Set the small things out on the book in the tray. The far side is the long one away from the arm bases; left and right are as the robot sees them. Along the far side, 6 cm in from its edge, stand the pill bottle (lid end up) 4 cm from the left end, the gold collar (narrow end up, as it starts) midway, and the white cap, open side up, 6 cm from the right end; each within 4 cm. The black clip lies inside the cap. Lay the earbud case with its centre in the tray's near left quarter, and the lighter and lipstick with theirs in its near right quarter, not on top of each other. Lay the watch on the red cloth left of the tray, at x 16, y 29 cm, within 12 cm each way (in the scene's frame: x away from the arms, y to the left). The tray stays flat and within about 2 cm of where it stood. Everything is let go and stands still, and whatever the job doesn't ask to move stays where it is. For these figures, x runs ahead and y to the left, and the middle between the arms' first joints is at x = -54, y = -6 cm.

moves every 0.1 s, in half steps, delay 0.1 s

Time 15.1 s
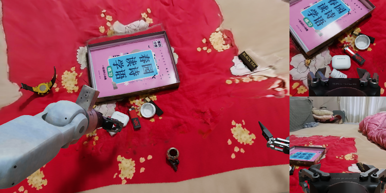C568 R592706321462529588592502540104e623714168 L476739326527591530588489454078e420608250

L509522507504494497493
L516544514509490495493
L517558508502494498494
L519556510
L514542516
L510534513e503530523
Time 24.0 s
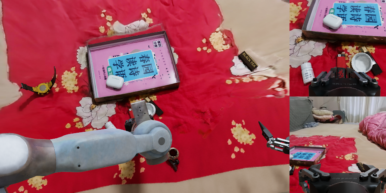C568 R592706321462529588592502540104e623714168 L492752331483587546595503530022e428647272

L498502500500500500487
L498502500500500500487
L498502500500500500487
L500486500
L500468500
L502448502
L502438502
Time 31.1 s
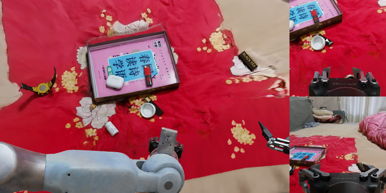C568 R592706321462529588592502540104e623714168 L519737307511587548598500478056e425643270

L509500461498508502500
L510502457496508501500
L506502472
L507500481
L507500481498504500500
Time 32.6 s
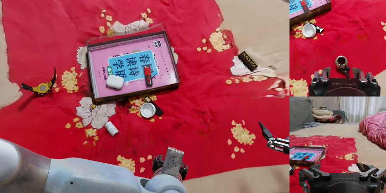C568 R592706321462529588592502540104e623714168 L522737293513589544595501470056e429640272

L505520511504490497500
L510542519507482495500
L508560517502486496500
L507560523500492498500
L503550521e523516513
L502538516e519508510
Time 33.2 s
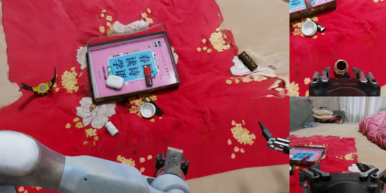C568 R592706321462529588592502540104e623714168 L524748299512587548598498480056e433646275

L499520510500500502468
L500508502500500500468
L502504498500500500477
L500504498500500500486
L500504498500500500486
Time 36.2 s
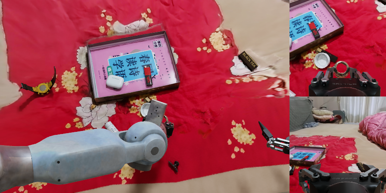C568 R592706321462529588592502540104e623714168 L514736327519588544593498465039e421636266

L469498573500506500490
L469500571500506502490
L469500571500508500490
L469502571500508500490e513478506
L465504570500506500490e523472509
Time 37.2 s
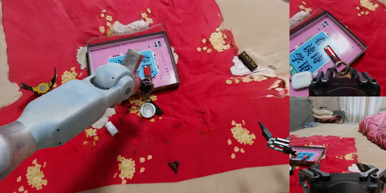C568 R592706321462529588592502540104e623714168 L502736360527588538585496448039e428631269

L460506574502506502490
L465510570500506500490e547498526
L467514568500508500490e557498529
L460512574501508504490
L458514573499506504490
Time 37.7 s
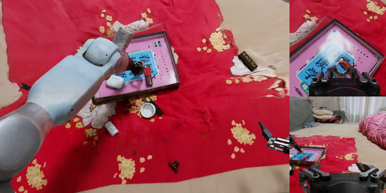C568 R592706321462529588592502540104e623714168 L495738377531588536581496441039e440633275

L465518568500508502490
L465522570502508502490
L463526570502506502490
L471536551
L478544533502502502490
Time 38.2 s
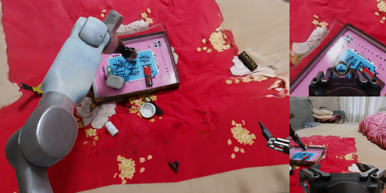C568 R592706321462529588592502540104e623714168 L489743392533588533576496436039e451645282

L488542515
L493536505
L496518501500500500518
L498508500500500500518
L498504500500500502514
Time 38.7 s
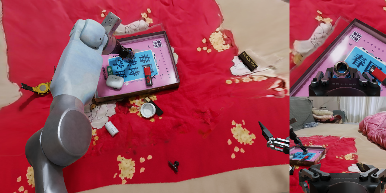C568 R592706321462529588592502540104e623714168 L487750394533588533576496435052e456653283

L500504498
hold
hold
hold
L496480498
L493460495
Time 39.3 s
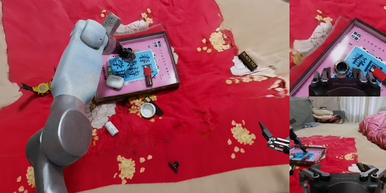C568 R592706321462529588592502540104e623714168 L488749393533589532576496435056e455651283

L487438494
L489430491
L499454494
L504484499
L504504497
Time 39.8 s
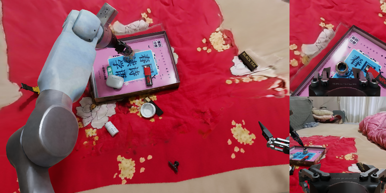C568 R592706321462529588592502540104e623714168 L485738392532589533576497435056e451642281

hold
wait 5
L496500487500510500500
L493500473500520500500
L483500460500530502500
L484498452502536502500
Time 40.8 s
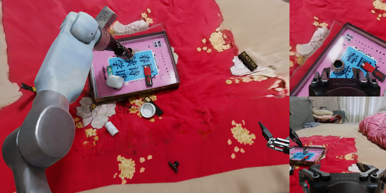C568 R592706321462529588592502540104e623714168 L485738387537589528566496425056e448641281

L482500449502538502500
L483500445500538502500
L483502447500538502500
L483500447500538502500
L483500447500538502500
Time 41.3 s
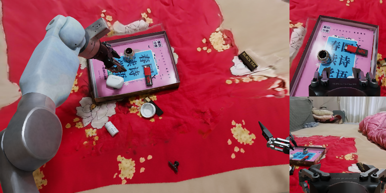C568 R592706321462529588592502540104e623714168 L482738373544589514536498407056e443637278

L482500449502538502500e475500491
L482500449502538502496e475502491
L490498448500538498500
L491500446500538500500
L485500448500538502500
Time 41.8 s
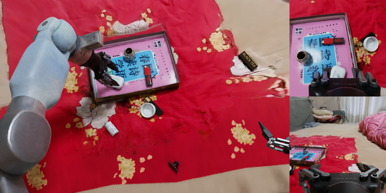C568 R592706321462529588592502540104e623714168 L479739360546589499501499400052e439637277

L483500447500538502500
L482500449502538502500
L481500447502538502500
L483500445500538502500
L483500447500538502500
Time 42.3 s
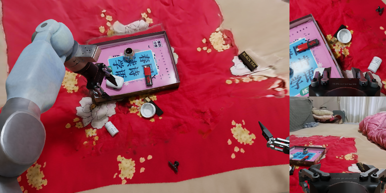C568 R592706321462529588592502540104e623714168 L475739346542589485466500406052e437634275

L483500447500540502500
L483500447502540502495
L484500450502536502495
L490500468500522502500e483498492
L491500475500518502500e483504492
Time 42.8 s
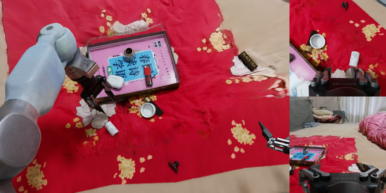C568 R592706321462529588592502540104e623714168 L472739334534590473438500421048e436632274

L495500473500520500500
L494500471500520500500
L493498479500516500500
L494498487500510500500
L493498489500508502500
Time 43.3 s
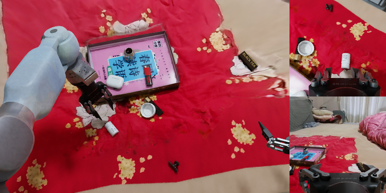C568 R592706321462529588592502540104e623714168 L471739329531590469428500431048e433632272

L494498487502510502500
L492498485502512502500e485504492
L492498485500512500500e483508494
L500498488500508500500
L499500494
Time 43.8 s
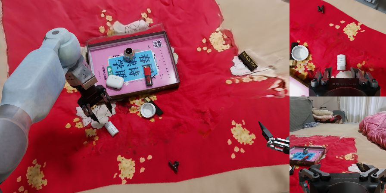C568 R592706321462529588592502540104e623714168 L470739325527590467422500437048e431632271

hold
L496500501
L496500501
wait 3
L505522493
L514544484504498501500
L517556474
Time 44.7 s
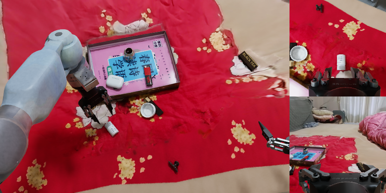C568 R592706321462529588592502540104e623714168 L471743325526591469422501437048e431632271

L516554472
L513544479e484528498
L510534481e480530495
L511516489500500498462
L509506495500500498462
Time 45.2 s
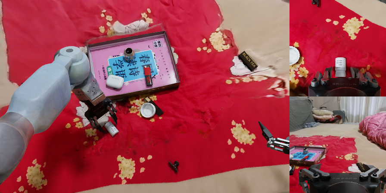C568 R592706321462529588592502540104e623714168 L473752320526591469422501437037e429637271

L504500499500500500474
L500500498500500500485
L500500498500500500485
L502500498500500500485
L502484498
L502468500
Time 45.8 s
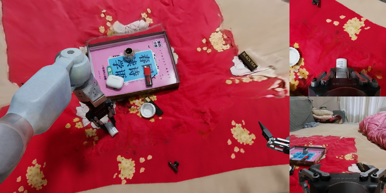C568 R592706321462529588592502540104e623714168 L473752320526592469422501437026e428636270

L502450500
L502442502
L502462502
L502488502e493502495
Le492508497
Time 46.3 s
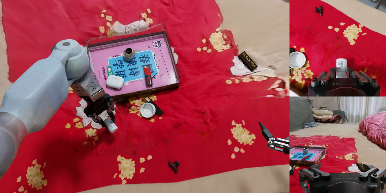C568 R592706321462529588592502540104e623714168 L474742321526592469422501437026e427631269

hold
hold
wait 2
L496494518509500507490
L491488535519502512490
L494478550526504517490
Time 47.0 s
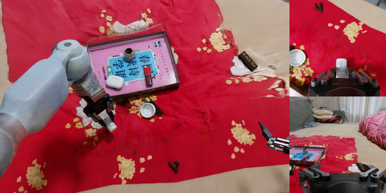C568 R592706321462529588592502540104e623714168 L473742324522594475422501437026e427630268

L493478556529502522490
L495478558532504520490
L493482558530504520490
L491488555529502522490
L493490556529504522490
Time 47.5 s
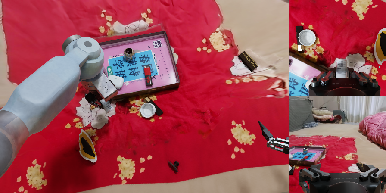C568 R592706321462529588592502540104e623714168 L469738340501600503421503439026e431621267

L493492554529504522490
L493494556531504522490
L493498556529504522490e519496508
L491498555529504522490e521504513
L497502556530504520490
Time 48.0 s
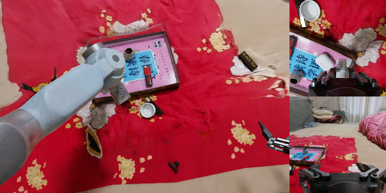C568 R592706321462529588592502540104e623714168 L466736356481593532419503442026e437618269

L497504552530504520490
L491508553529504522490
L489508553527504522490
L491510553527502522490e527538528
L489510557529502522490e524550529
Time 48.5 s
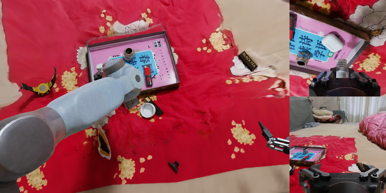C568 R592706321462529588592502540104e623714168 L463735372465575557416503445026e446622274

L493520554530502520490
L493520556529502522490
L489526555527502524490
L489528557527502522490e527592526
L489540539520502515490e504594517
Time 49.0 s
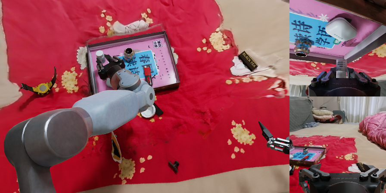C568 R592706321462529588592502540104e623714168 L462739387455547576414500449026e454636281

L492554517509498505490
L497542508
L499532504e488548500
L498516504502500500517e482532498
L496512498500498498517
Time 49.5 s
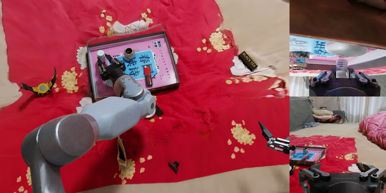C568 R592706321462529588592502540104e623714168 L460748389453543577415500448028e455650283

L502500500500500500513
hold
hold
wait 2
L505480493
L510462485
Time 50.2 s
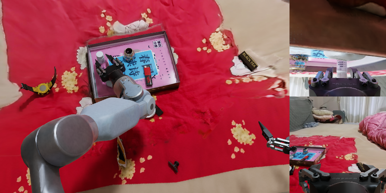C568 R592706321462529588592502540104e623714168 L461747389453543577415500448041e453650283

L515444478e467468490
L518438472e459470487
L514466482
L513490496
hold
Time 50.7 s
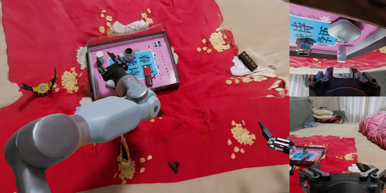C568 R592706321462529588592502540104e625713169 L464737385453543577415500448041e447644281

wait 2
R486506502499492494500 L484492480
R471510506498486488500 L469484460
R454516510494478483500e586448539 L458476448e431484473
R442520511493474479500e606430554 L461476445e425490468
R442524511493472475494 L463482441
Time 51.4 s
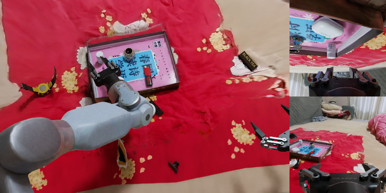C568 R584709322454537580585492552104e637705177 L455733375452542577415500447041e438640276

R438524510495470477494 L467478443
R442524513493472477493e581422589 L463476445
R442524513493472477500e582402601 L461478445e435492457
R442522513495472475495 L461476445e429500453
R444522513493472477500 L463482441
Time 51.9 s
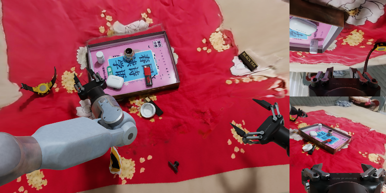C568 R567715325444552564565480573096e657685200 L445727362452542577415500447041e423636267

R444520513493472477495e546344631 L467478443
R447520517495472475500e524386626 L463476445
R452524514495472473495 L461476445e439500440
R439522516493470473500e462590606 L461476445e436508433
R425514523495466473495e463540630 L463482443
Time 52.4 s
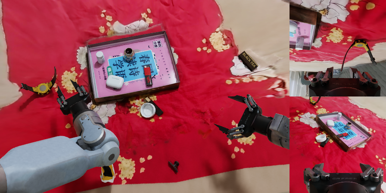C568 R555721327443567547541474587089e661669227 L435721348453543577415500448041e409634253

R422510524495466473500e466470643 L465478445
R433516522494466471495e464428643 L463478445
R437520522494466469500e454418641 L464478447e451510423
R440522525494466467495e440420638 L482488469e466518449
R446520527496468469500e430436622 L495498489
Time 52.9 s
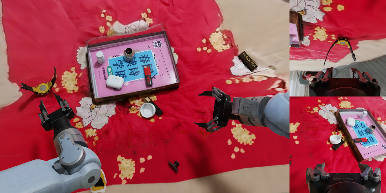C568 R537726329448581526508474596083e650666256 L426716336453543577415500448041e399634239

R450516526497474473495
R449518522495474475500
R445518517493474475495
R447518521495474477500 Le493516491
R447518521495472477495 Le491520491
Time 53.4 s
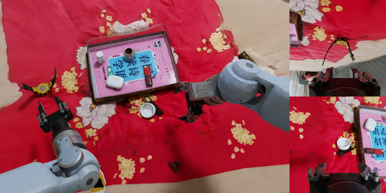C568 R522731333463592511478480595077e630655280 L427716336453543577414500448041e397635237

R451518520495476477500e399452562
R470510516498486486500e435460536
R480508516500488488500
R476510511498486488500
R471508508497486490500
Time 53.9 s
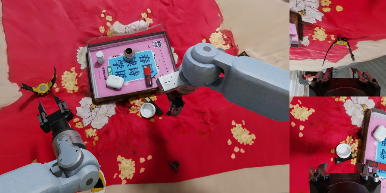C568 R512734336476597502459488591074e611648292 L427716336453543577415500448041e396637236

R480508512497490492500
R489506509499494494500 Le493516493
R491504507499496494495e469476506 Le493516493
R491504505499494494495e467472506
R489502509501492494500
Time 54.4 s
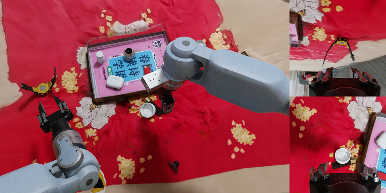C568 R508735337482598499453493588071e600645295 L427716336453543577415500448041e396639235

R489504507499494496500
R487504506499494494500
R493504505501496496500
Re490484501
Re496484499
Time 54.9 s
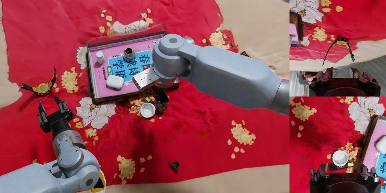C568 R506736338485599497449495586070e594643296 L427716336453543577415500448041e396639235

hold
hold
hold
R494524497502506500500
R491548493504512501500
R494562487502510498500
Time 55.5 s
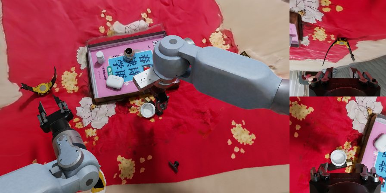C568 R505740338484599501453492588070e594643297 L427716336453543577415500448041e396639235

R495558489
R497546496
R498536500
R501520504500504500464
R504508502500502500464
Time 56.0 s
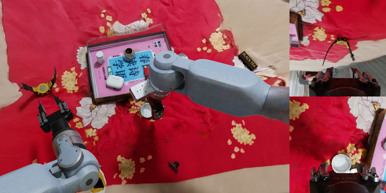C568 R503751337485599501454492589060e592649297 L427716336453543577415500448041e396639235

R504502502500502500474
R504500502500502500484
R504500502500502500484
R504500502500502500484
R502484502
R502468500
R500450500e501460496
